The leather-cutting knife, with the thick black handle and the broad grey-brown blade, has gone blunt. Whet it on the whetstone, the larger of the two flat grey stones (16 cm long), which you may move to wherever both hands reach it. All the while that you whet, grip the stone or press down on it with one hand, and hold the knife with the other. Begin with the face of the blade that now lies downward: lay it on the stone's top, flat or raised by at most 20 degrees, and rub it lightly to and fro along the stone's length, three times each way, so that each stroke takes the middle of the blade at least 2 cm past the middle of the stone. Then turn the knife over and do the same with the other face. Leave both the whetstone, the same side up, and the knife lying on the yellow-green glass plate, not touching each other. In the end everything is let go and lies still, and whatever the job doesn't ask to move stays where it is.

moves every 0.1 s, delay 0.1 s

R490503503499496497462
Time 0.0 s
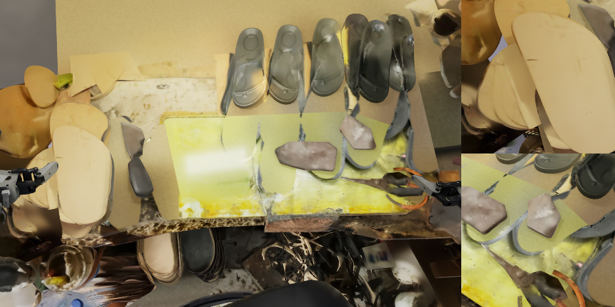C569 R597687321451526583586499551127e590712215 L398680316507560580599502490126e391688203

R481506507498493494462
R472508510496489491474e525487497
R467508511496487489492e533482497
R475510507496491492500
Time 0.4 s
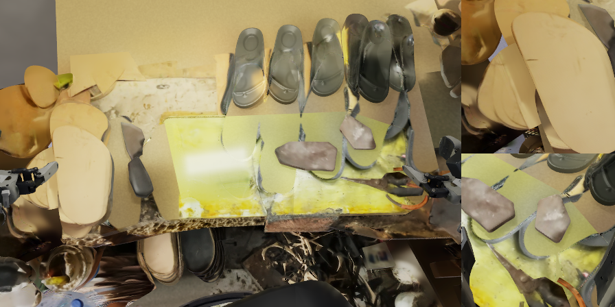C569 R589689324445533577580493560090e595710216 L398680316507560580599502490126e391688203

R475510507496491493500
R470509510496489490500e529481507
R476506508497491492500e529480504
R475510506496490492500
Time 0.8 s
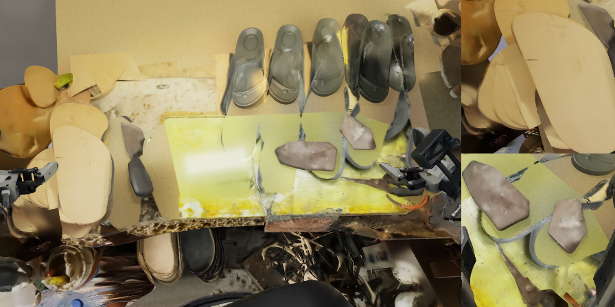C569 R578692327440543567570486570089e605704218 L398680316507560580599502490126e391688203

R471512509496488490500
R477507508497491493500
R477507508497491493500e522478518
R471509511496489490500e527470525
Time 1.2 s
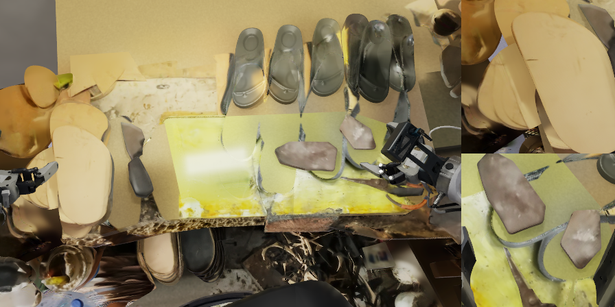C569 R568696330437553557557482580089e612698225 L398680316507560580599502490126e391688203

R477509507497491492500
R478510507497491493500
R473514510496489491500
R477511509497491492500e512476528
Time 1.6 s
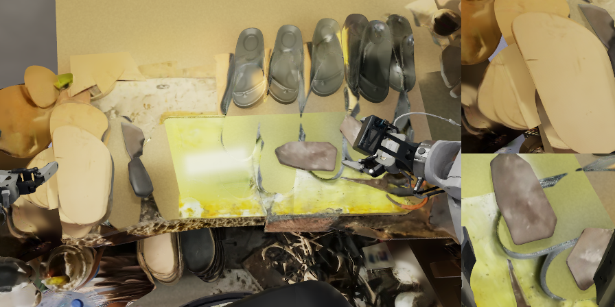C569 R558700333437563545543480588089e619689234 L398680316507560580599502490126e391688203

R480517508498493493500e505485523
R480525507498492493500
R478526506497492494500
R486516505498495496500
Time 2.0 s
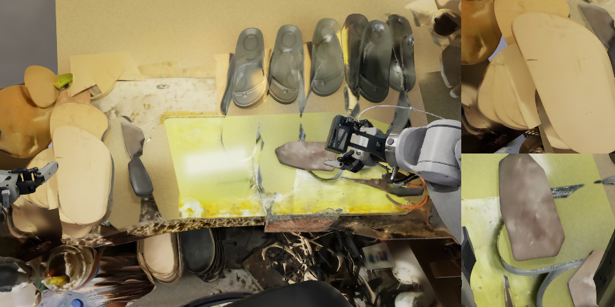C569 R550708335439571536531479593089e620684244 L398680316507560580599502490126e391688203

R490513504499496497500
R492515504499497497500e498498510
R491515503499497498500e499496510
R494512503499497498500
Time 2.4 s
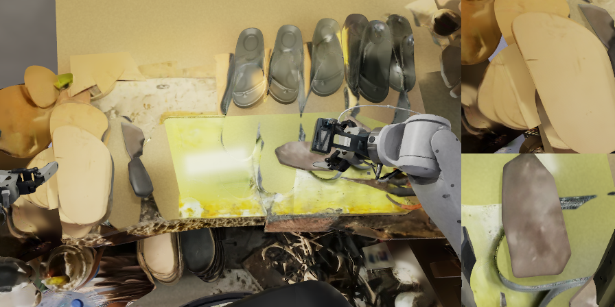C569 R545715337441574531525480595089e617686249 L398680316507560580599502490126e391688203

R494509502499498498500
R495507502499498498500
R496506501e502494505
R497506502e504492504
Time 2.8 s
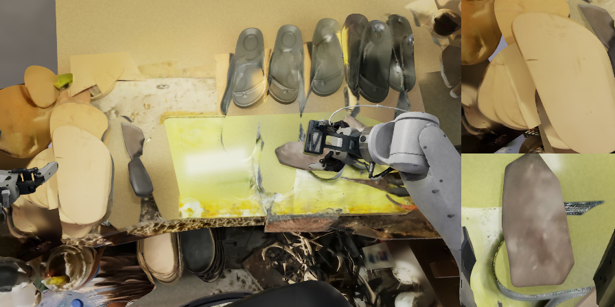C569 R543718337441576529521480596089e615686252 L398680316507560580599502490126e391688203

R499507501500499498500
R498506501
R497504501499499499500
R498503501
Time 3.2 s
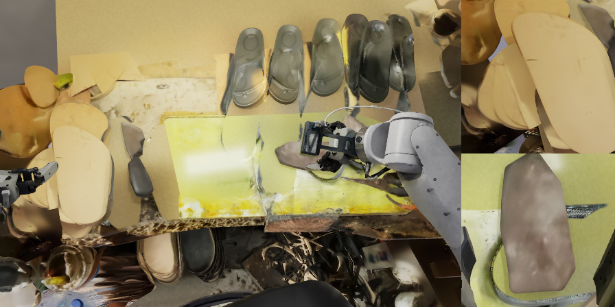C569 R542721338443577528520480596089e616684253 L398680316507560580599502490126e391688203

Re503494502
Re504494501
hold
hold
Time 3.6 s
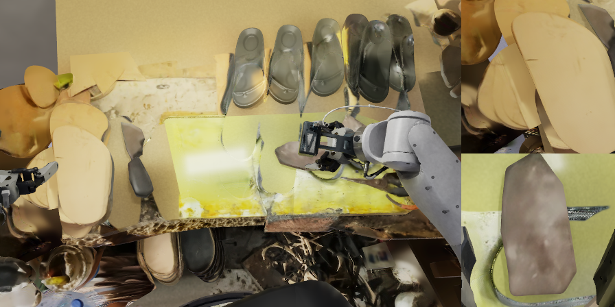C569 R542721338443577527519481596089e616684254 L398680316507560580599502490126e391688203

hold
R501508501496497495508
R502517501491495490508
R500519503490494489505
R501518504490494488500
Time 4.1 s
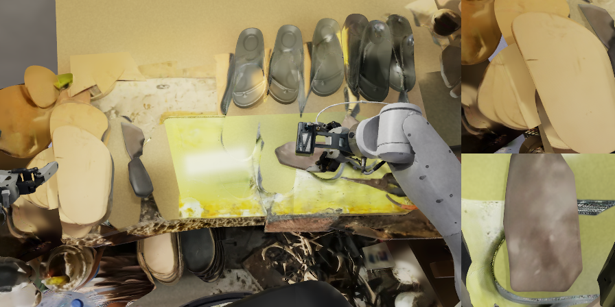C569 R543726338450584518513487598096e613683260 L398680316507560580599502490126e391688203

R501520504490494488500e486486531
R500520504491494489500e487484529
R502514502494497492500
R499511502497499497500
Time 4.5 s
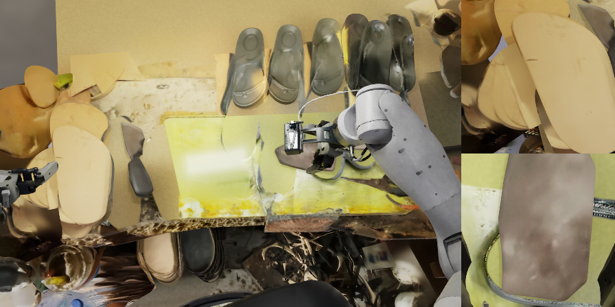C569 R543734339463593503504499600096e606680270 L398680316507560580599502490126e391688203

R499512501
R499513500499499499500e501492505
R499511499e502488506
R503508501
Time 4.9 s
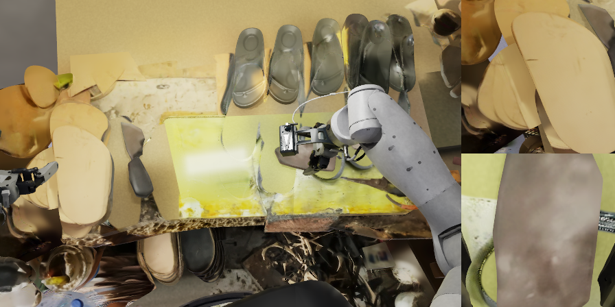C569 R542738339464593501503501600096e605679272 L398680316507560580599502490126e391688203

R501507501
R499507500
R498507499e501492504
R499506499e502489504
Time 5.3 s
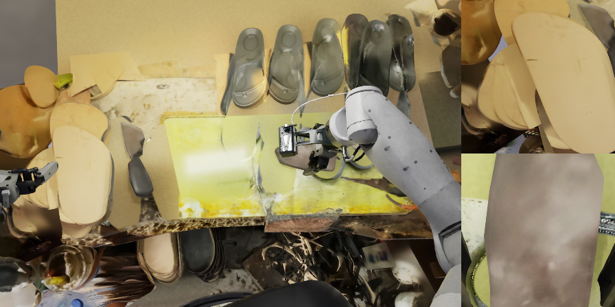C569 R542741340465594501503500600096e605678273 L398680316507560580599502490126e391688203

R503505500
R502503500500500499460
R501501500499500499460
R501502499499500499460
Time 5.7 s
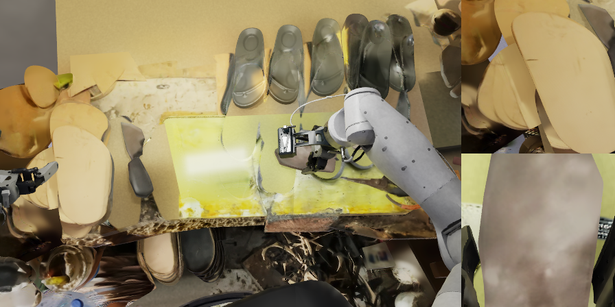C569 R542742340465594500503500600084e605676274 L398680316507560580599502490126e391688203

R501502499500500500460
R501502499500500500460
R501502499500500500460
R501502499
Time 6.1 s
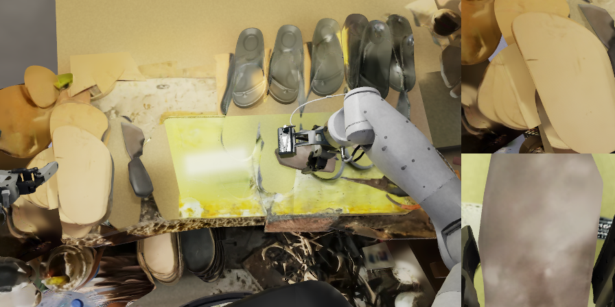C569 R542742340465594500503500600084e605675274 L398680316507560580599502490126e391688203

R501502499
R501502499
R501502499
R501502499
R501502499
R501502499
R501502499
R498493499
R496484500
R483478503500499500490
R471478507501498501490
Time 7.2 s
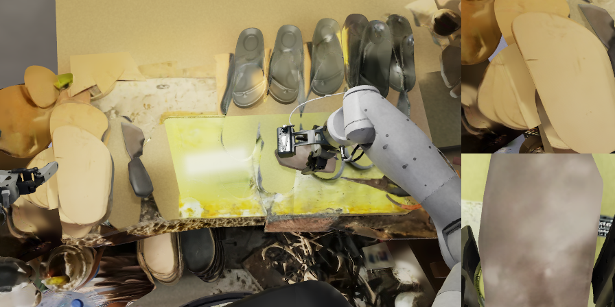C569 R541739339467594499503502600084e605674275 L398680316507560580599502490126e391688203

R467482506501497501490e487487517
R468489506501498501490e485487517
R467493507501497500490
R464496505500497500490
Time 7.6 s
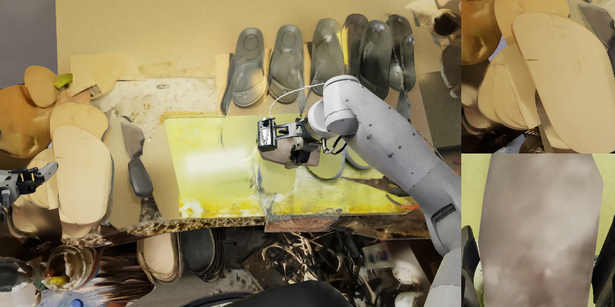C569 R529734341466594499500501600084e599671281 L398680316507560580599502490126e391688203

R464496506500498501490
R463496507501498501490
R465497506501498501490e476492515
R464497506501497501490e475490515
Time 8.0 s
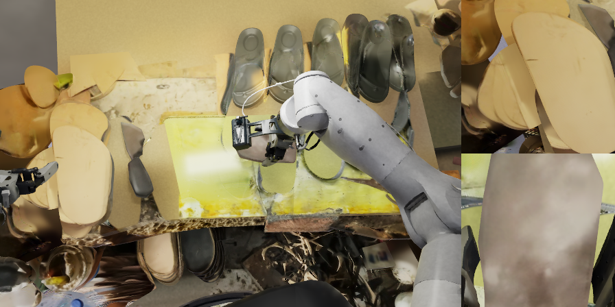C569 R514734342466594497496502600084e588671287 L398680316507560580599502490126e391688203

R465497507
R465497506500498500490
R466500506500497500490
R470503506
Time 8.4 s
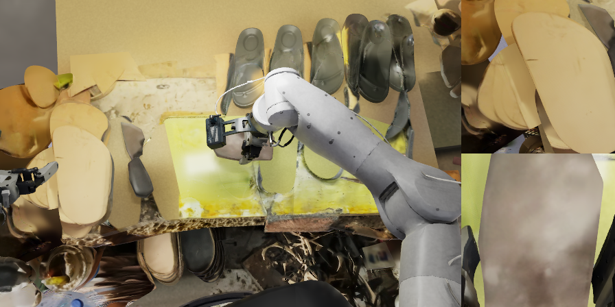C569 R500734344467594496493502600084e577669291 L398680316507560580599502490126e391688203

R473504505501499501490
R478503504500499501490
R488501502e489494503
R492504502e493494502
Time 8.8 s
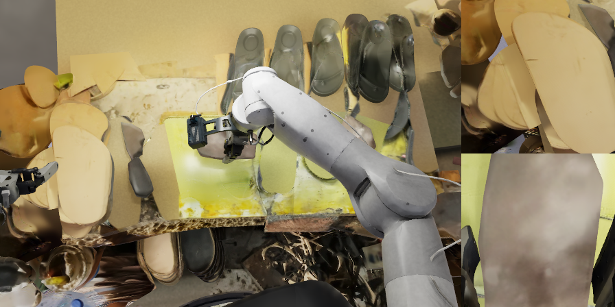C569 R491736345466594495491502600084e567669293 L398680316507560580599502490126e391688203

R494505504
R493506502501499500490
R494505501
R495505500
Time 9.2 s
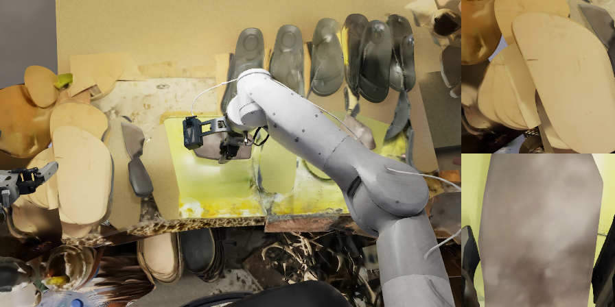C569 R489739345467594496490501600084e564668293 L398680316507560580599502490126e391688203

R495504500
R495504500
R496502500
R496502500
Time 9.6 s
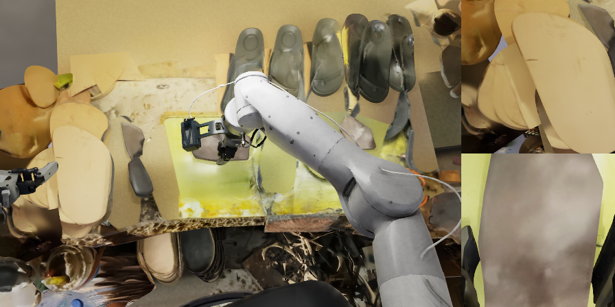C569 R487741345467594496490501600084e562669293 L398680316507560580599502490126e391688203

R496501501e497494502
R497501500e498494502
hold
hold
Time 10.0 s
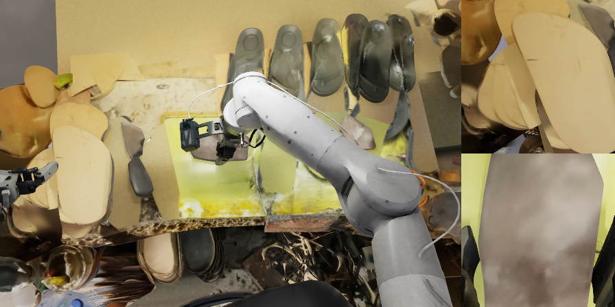C569 R487742346466594496490501599084e561668293 L398680316507560580599502490126e391688203

hold
R499499500500499501522
R499499500500499501522
R496489499500502501518
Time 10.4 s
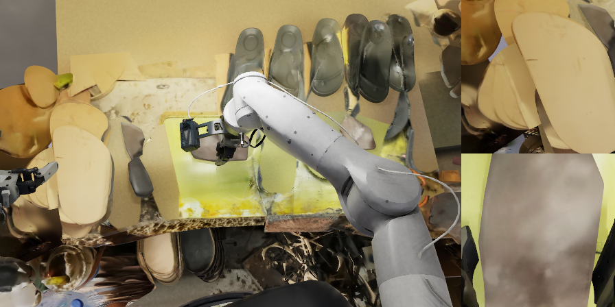C569 R486742345466594495489501599093e561668293 L398680316507560580599502490126e391688203

R494479499500505502500
R485469498499509504500
R480465497499513506500
R476474495499515507485
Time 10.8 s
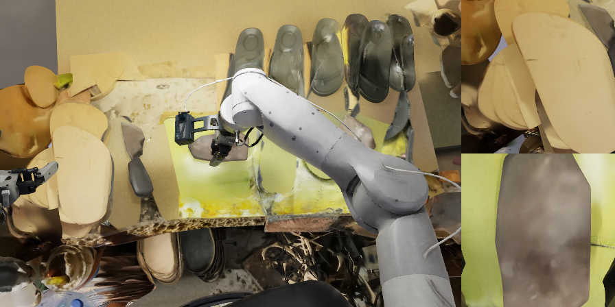C569 R482734345463593498501502600104e563666294 L398680316507560580599502490126e391688203

R477486495499515507485
R476494493498515507490
R476496493498515507500
R476495493498515507500
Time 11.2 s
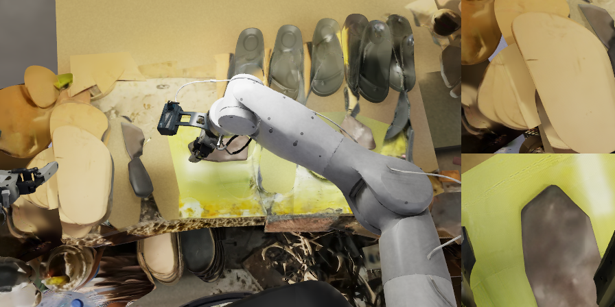C569 R473728343455589506524505597090e565667293 L398680316507560580599502490126e391688203

R475495493498516507500
R474495492499515507500
R474495492499515507500
R475495493498515507500
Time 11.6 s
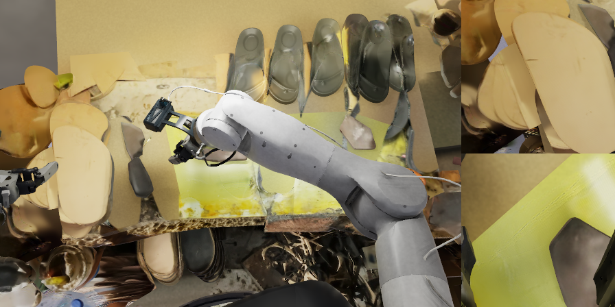C569 R463726341450585516546511588090e564671292 L398680316507560580599502490126e391688203

R475495493498515507500
R475497493499516507500e487518493
R475498493499515507500e485520491
R476499492498514507500
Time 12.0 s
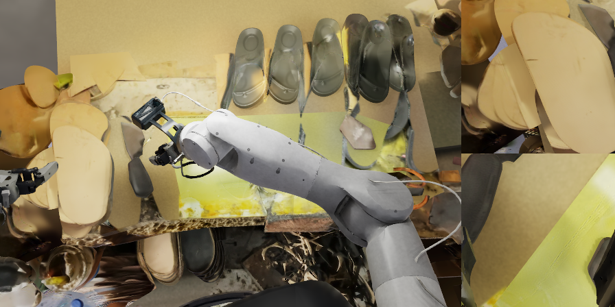C569 R454724340448581527565517574090e559676290 L398680316507560580599502490126e391688203

R480499494498512506500
R484500495499509505500
R491500498500505503500
R493500498500504502500
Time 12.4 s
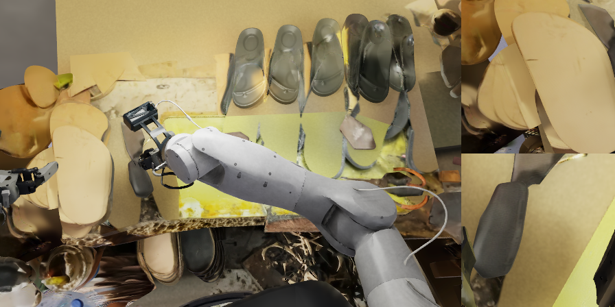C569 R447724338447578534574524562090e554681287 L398680316507560580599502490126e391688203

R493499499500505502500
R492500498499505502500
R493500499499504502500
R493500500500504502500
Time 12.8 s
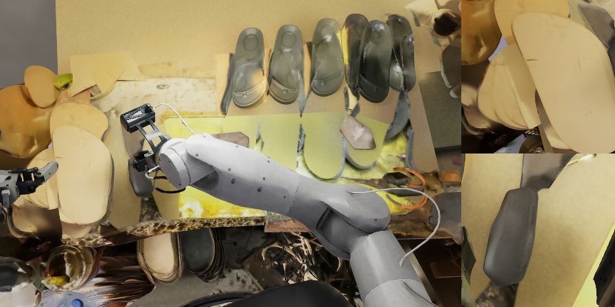C569 R444724337447577537578526557090e552682286 L398680316507560580599502490126e391688203

R493500500500505502500
R494500499500504502500
R497500500
R499500500
